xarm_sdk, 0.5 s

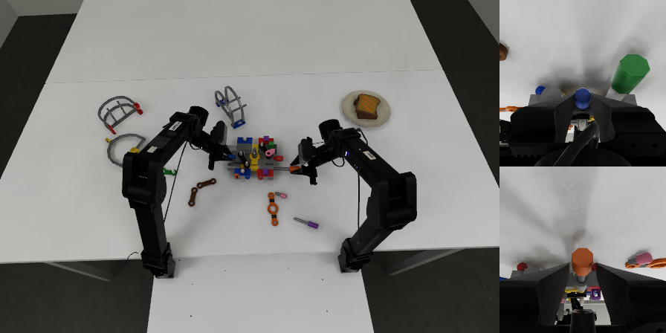R 302 -140 38, 4 67 -75, -100 6 0, 32. L 362 86 34, -5 -63 -77, 100 -8 0, 20. Camera -170 9 908, 49 0 -87, -3 -100 -2
right.set_servo_cartesian([302.2, -139.6, 37.5, -180.0, 41.8, -93.5])
right.set_gripper_position(305)
left.set_servo_cartesian([361.6, 86.5, 34.2, 179.9, 39.5, 85.4])
left.set_gripper_position(194)

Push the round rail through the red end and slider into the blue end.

right.set_servo_cartesian([300.8, -147.6, 40.6, -180.4, 40.8, -94.6])
right.set_gripper_position(308)
left.set_servo_cartesian([361.6, 86.4, 34.2, 179.9, 39.9, 85.4])
left.set_gripper_position(317)
